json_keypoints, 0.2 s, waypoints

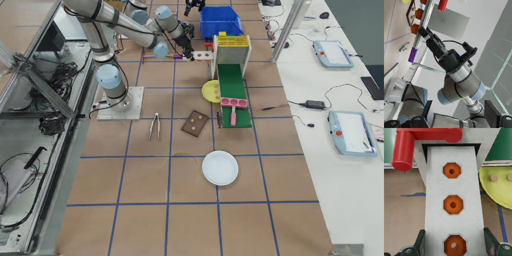R 439 -123 152, 50 -2 -87, -2 -100 1, 69. L 408 186 257, -20 -98 10, 35 2 94, 65. Camera 427 -1124 998, 0 50 -87, 100 -1 -1
{"right": {"points": [379.4, -120.9, 255.4, 440.4, -78.5, 151.2, 438.5, -167.2, 151.8]}, "left": {"points": [431.2, 302.8, 245.2, 422.8, 186.7, 296.8, 392.8, 184.8, 216.9]}}

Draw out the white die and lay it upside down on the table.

{"right": {"points": [355.9, -120.2, 255.5, 416.3, -97.8, 151.4, 415.3, -146.3, 151.7]}, "left": {"points": [431.2, 302.8, 245.2, 422.8, 186.7, 297.0, 392.7, 184.7, 216.7]}}
